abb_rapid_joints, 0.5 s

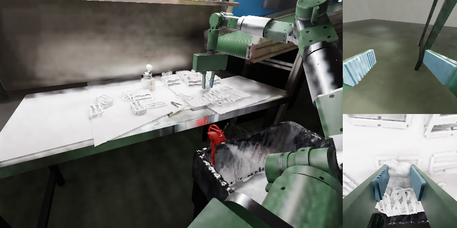R joints 48 45 -59 -49 127 96 17, 549 -707 43, 0 0 -100, -47 -88 0, 35. L joints -51 -91 102 -136 22 29 -16, 478 396 -304, 94 -1 -35, 0 -100 3, 86. Torso joints 310. Base. Head -44 30. Camera 119 -36 329, 62 -60 -50, -70 -72 0
T_ROB_R: MoveAbsJ [47.7,44.6,-59.1,-49.0,126.5,96.2,16.6], vmax, fine, tool0;
T_ROB_R: g_MoveTo 34.7;
T_ROB_L: MoveAbsJ [-51.5,-90.7,102.0,-136.3,21.9,29.5,-16.3], vmax, fine, tool0;
T_ROB_L: g_MoveTo 86.0;
Set_torso [310.2];
Set_base [0.0,0.0,0.0];
Set_head [-44.0,30.0];

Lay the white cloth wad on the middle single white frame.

T_ROB_R: MoveAbsJ [47.3,44.0,-59.0,-49.9,126.5,95.1,16.8], vmax, fine, tool0;
T_ROB_R: g_MoveTo 29.7;
Set_head [-43.9,29.9];
